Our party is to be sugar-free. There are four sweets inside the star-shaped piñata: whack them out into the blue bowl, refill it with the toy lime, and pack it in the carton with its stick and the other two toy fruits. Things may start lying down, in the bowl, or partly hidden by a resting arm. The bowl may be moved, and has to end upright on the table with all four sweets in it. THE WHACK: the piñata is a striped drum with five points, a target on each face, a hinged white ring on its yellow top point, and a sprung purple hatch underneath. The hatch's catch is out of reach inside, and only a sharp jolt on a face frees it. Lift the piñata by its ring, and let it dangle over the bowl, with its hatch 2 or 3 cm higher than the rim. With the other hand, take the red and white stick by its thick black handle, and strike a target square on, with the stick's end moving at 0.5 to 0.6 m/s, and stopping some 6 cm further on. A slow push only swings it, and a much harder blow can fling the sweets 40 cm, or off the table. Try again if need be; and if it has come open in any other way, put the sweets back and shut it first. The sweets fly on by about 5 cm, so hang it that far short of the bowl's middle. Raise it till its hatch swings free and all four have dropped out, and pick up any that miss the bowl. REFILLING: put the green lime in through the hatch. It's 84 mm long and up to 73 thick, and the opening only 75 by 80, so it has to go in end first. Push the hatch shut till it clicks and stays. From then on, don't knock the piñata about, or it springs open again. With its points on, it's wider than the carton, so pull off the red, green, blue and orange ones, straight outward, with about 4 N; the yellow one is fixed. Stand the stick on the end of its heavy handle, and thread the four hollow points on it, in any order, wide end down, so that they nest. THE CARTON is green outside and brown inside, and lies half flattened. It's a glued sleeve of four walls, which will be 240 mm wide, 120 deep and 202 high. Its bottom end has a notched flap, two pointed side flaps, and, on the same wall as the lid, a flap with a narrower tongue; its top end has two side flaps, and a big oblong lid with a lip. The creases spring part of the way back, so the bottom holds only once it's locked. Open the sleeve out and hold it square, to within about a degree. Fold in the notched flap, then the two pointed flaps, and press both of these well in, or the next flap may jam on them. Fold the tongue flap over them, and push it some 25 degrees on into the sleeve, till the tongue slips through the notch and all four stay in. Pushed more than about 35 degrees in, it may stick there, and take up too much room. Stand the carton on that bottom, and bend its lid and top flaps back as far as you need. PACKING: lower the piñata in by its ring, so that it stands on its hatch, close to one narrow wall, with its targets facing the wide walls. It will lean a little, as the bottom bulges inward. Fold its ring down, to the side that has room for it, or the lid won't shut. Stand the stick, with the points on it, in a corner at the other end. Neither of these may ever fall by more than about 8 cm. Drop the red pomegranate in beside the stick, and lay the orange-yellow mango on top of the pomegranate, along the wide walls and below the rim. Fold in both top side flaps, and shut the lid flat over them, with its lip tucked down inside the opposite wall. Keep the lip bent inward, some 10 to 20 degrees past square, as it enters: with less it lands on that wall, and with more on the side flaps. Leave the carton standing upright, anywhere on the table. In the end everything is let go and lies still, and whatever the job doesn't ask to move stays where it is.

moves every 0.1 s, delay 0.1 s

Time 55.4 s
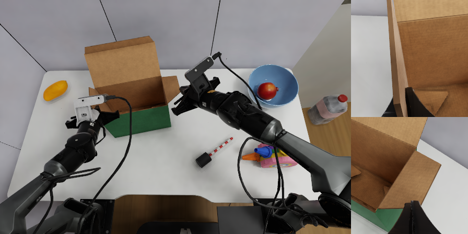C566 R498646336449561561578502563000 L424666332484559579598499520002

R495498499
R495497499
R495497499
R495497499
R495497499
R496497499
R497497500
R498497501
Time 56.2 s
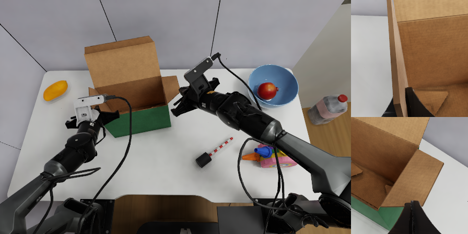C566 R497646336449561560577502563000 L424666332484559579598499520002

R498497501
R498497501
R498497501
R498497501
R498497501
R498498501
R498498501
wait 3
R507502501499502500540 L500500500500500501514
R516505503498503499540 L500500500500500501511
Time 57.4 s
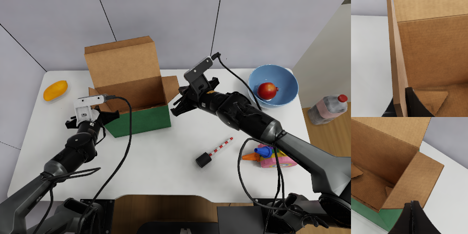C566 R497645336448560561577502563006 L424666332484559579598499521004

R529510505496506498529 L500499500498500500506
R540514507495508497509 L501497500496501500500
R545517507494509496500 L501496500495502500500
R532513504496506496500 L501496500496502501500
R532513503495507497500 L500494500494502500500
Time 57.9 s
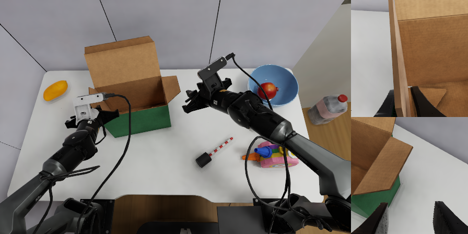C566 R508648338454564562582504556039 L424666332485562577598498521012

R537514504495508497500 L500491501491502499500
R545517505494510496500 L500489500488502498500
R535514503494507497500 L501493499490502499500
R535514503494507497500 L501496499492502497500
R538515503494508497500 L501497500494502494500
